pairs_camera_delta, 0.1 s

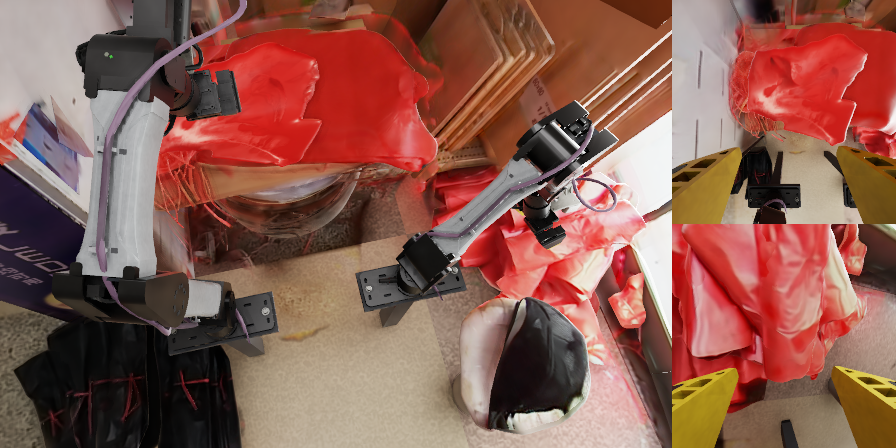R 501 6 1133, 34 47 81, 33 75 -57, 94. L -223 -185 701, -11 -10 99, 98 -19 9, 94. Camera 1313, 0 -38 -93

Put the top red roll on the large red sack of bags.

R: position x=-8 y=+12 z=+6 rotation rx=-2.3 ry=-0.7 rz=+1.2 grip=+1 | L: position x=+0 y=+0 z=+0
